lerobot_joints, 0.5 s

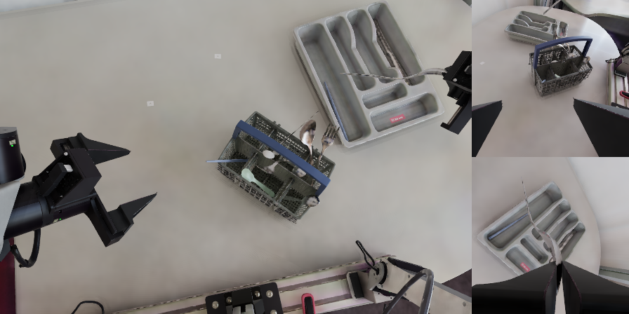R joints -26 82 83 -51 -13 -79, 350 -429 291, 64 -10 -76, 63 -50 59, 4. L joints -12 76 78 -62 36 44, 273 125 293, 28 -65 -70, -92 -40 1, 87. Camera 151 -11 761, 25 -5 -97, -19 -98 0
{"right_j1.pos": -26.0, "right_j2.pos": 82.1, "right_j3.pos": 82.7, "right_j4.pos": -51.3, "right_j5.pos": -13.1, "right_j6.pos": -79.2, "right_grip.pos": 5, "left_j1.pos": -12.1, "left_j2.pos": 76.2, "left_j3.pos": 77.9, "left_j4.pos": -62.4, "left_j5.pos": 35.9, "left_j6.pos": 43.8, "left_grip.pos": 100}

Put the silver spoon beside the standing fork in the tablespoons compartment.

{"right_j1.pos": -20.7, "right_j2.pos": 91.0, "right_j3.pos": 76.7, "right_j4.pos": -37.1, "right_j5.pos": -6.3, "right_j6.pos": -54.6, "right_grip.pos": 0, "left_j1.pos": -12.1, "left_j2.pos": 76.2, "left_j3.pos": 77.9, "left_j4.pos": -62.4, "left_j5.pos": 35.9, "left_j6.pos": 43.8, "left_grip.pos": 100}
